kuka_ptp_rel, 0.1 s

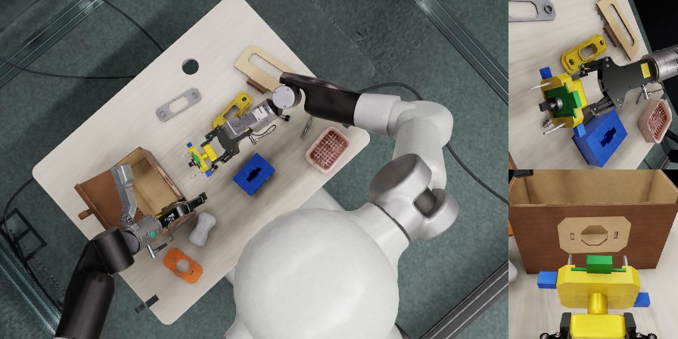R joints 16 36 -49 -74 22 -13 44, 356 -26 87, 16 91 -38, 99 -16 2, 48. L joints -82 63 114 -112 -116 37 -2, 287 92 203, -5 -67 -74, -39 -67 63, 67. Camera 182 -22 1421, 5 -4 -100, -67 -74 0

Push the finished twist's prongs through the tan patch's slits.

R: PTP_REL {A1 0.80, A2 -0.58, A3 -0.44, A4 0.23, A5 -0.53, A6 1.56, A7 0.22}
R: GRIP(2.9)
L: PTP_REL {A1 0.06, A2 -0.20, A3 -0.01, A4 0.14, A5 0.02, A6 -0.08, A7 -0.02}
L: GRIP(67.9)
